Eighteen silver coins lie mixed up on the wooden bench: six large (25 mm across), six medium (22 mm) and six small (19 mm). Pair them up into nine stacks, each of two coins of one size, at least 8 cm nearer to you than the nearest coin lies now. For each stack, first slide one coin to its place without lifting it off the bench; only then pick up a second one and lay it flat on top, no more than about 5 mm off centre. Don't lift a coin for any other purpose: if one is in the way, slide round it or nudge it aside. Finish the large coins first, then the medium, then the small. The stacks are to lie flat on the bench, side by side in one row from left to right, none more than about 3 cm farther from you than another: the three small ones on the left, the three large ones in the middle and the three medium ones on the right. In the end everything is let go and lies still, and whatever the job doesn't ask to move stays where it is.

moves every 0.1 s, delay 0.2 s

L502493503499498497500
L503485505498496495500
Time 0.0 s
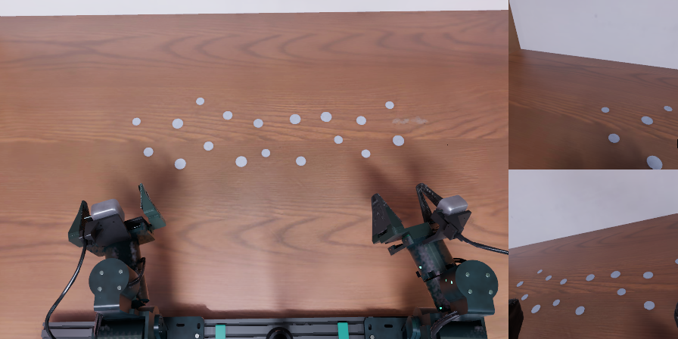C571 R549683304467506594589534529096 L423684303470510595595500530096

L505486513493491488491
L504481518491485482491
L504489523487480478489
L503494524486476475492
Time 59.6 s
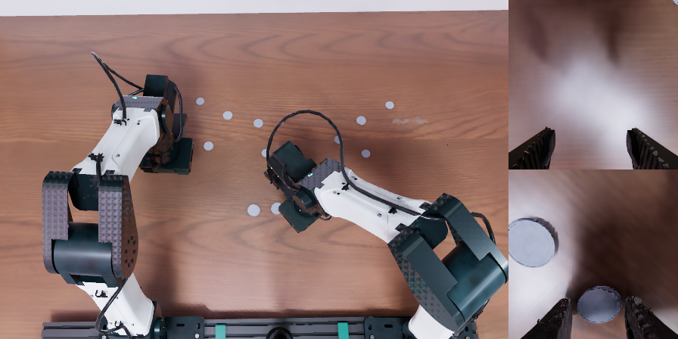C571 R511729306494600507576501565035 L442719326500600498600500494039

R501505499
R501505499
R501505499
R501505499
R501505499
R495486508504500503500
R488468516509500508500
R496464522507500505500
R505461526504500502500
R520468542501499500500
R532475555500498499500
R539485567500496498500
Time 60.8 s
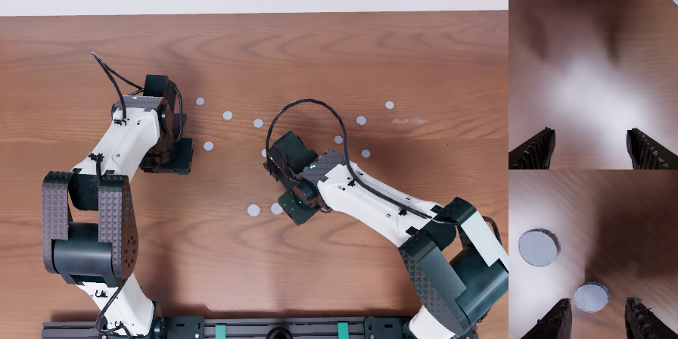C571 R512721311494600508577500564035 L442719326500600498600500494039

R542493568499494498500
R542495567499492498500
R542494568499491498500
R540493568500491499500
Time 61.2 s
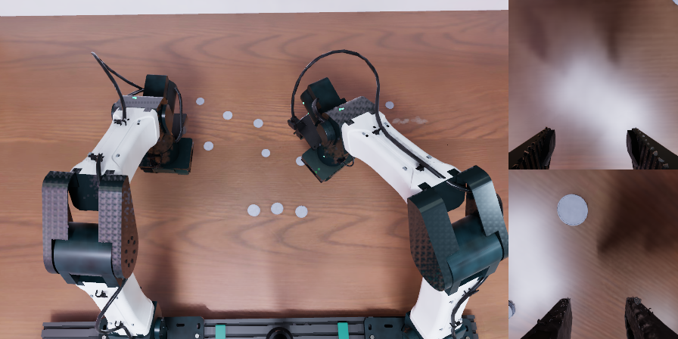C571 R526719333497600505578499563035 L442719326500600498600500494039

R541494568500491499500
R537497559500492499500
R533500552501492499500
R524505536501493499500
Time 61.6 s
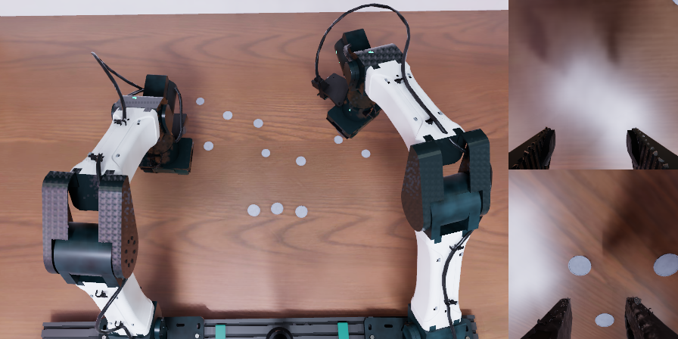C571 R539719355499600501574500567035 L442719326500600498600500494039

R517508525502495499500
R511512511500497499500
R509514503499498499500
R508515499498499499500
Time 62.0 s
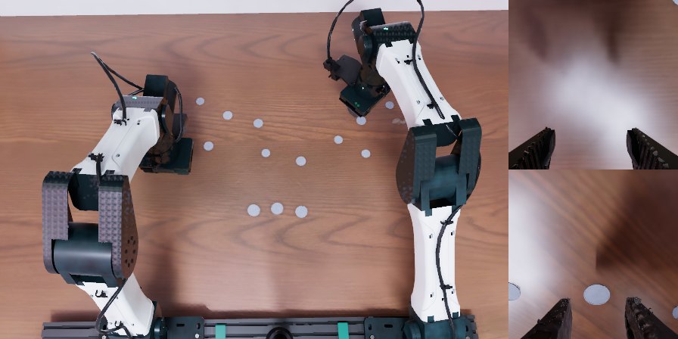C571 R544723364499600501571500570035 L442719326500600498600500494039

R508516497
R508517495497500499500
R508515496497500499500
R508513498
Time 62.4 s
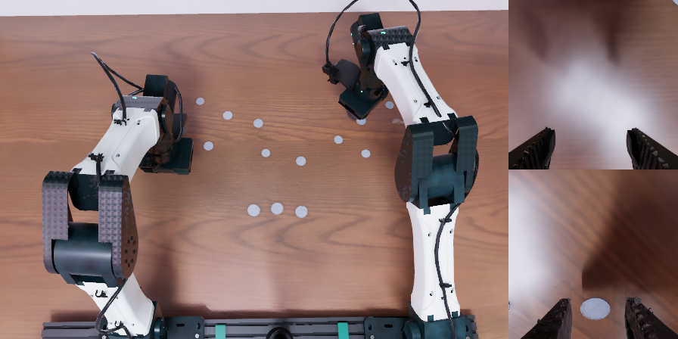C571 R544727363499600499570501571035 L442719326500600498600500494039

R508514499
R508512498
R508508498
R508508498
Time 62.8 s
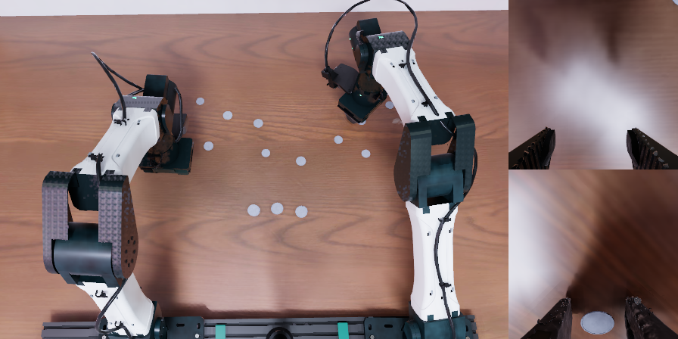C571 R544729363499600499570501571035 L442719326500600498600500494039

R508508498
R508508498
R508508498
R508508498
R508508498
R505504498498500499483
R502499499498499499483
R509501496499501499492
R514501495500503500500
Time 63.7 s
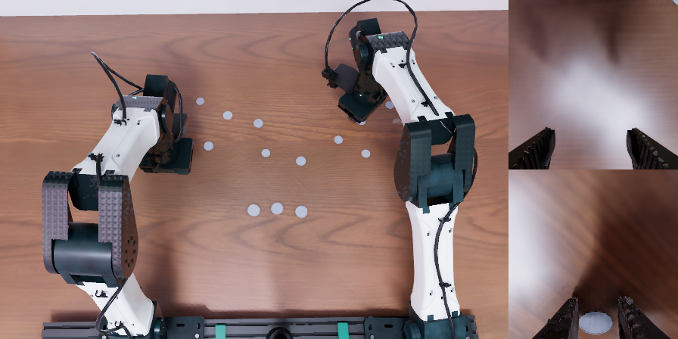C571 R544729363500600499570500571019 L442719326500600498600500494039

R521501486499507499500
R527502479498510499500
R531501474497516499500
R531502472497521500500
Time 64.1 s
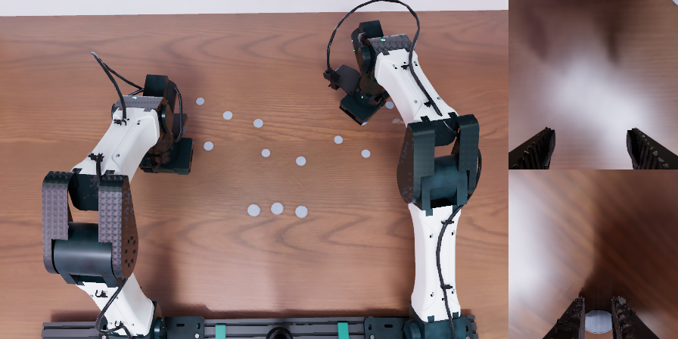C571 R547729361499600501572500570019 L442719326500600498600500494039

R527504473497524500500
R524502475497526499500
R519504478497526499500
R517505479497527499500
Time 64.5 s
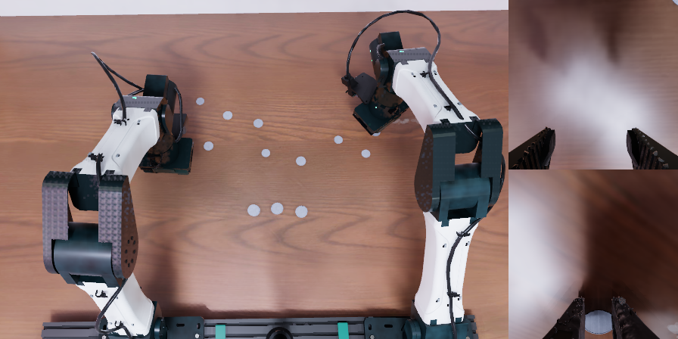C571 R553729355499600501584500554019 L442719326500600498600500494039

R516504480497527499500
R516502479496528500500
R515499480496528500500
R514500481497528500500
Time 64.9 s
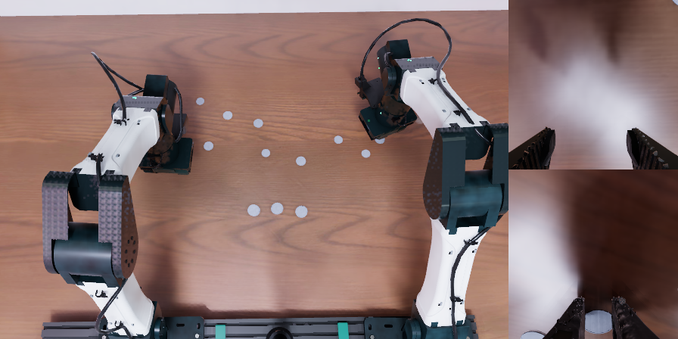C571 R556729350499600501594501534019 L442719326500600498600500494039

R512500482498528499500
R511500482498529499500
R510500481498529500500
R510499480498529499500
